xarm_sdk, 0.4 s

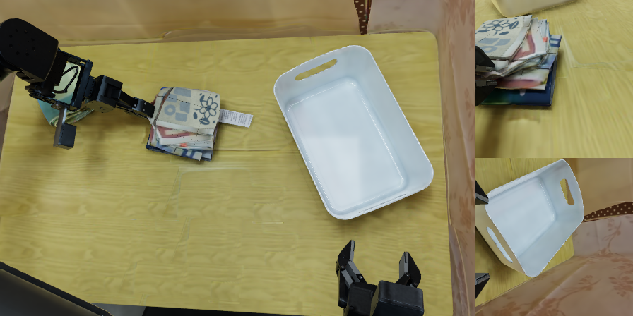R 249 -229 198, 81 13 -58, 15 -99 -1, 72. L 369 284 58, 12 -69 -71, -12 70 -70, 9. Camera 202 -126 871, 16 22 -96, 37 -92 -15
right.set_servo_cartesian([248.9, -229.1, 198.1, -179.2, -54.8, 8.1])
right.set_gripper_position(572)
left.set_servo_cartesian([369.3, 284.4, 58.0, -135.2, 0.1, -169.9])
left.set_gripper_position(74)

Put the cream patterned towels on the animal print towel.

right.set_servo_cartesian([249.1, -229.2, 198.2, -179.2, -54.8, 8.1])
right.set_gripper_position(573)
left.set_servo_cartesian([369.5, 287.8, 52.3, -137.2, 0.2, -169.9])
left.set_gripper_position(0)
